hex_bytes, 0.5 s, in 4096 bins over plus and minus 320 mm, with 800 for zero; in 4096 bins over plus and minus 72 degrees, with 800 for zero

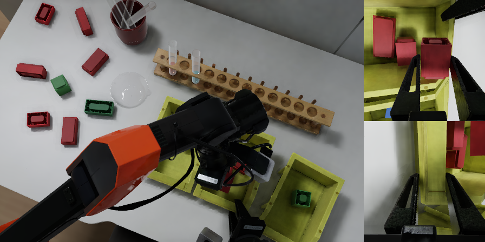R 111 893 66, -14 59 79, 25 -76 61, 27. L 82 838 124, 21 93 -29, -39 -19 -90, 31. Camera 937, 0 96 28, 100 0 0

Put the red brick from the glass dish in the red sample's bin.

800800800800800800DB27D37E089D7E87CF7F3CD5
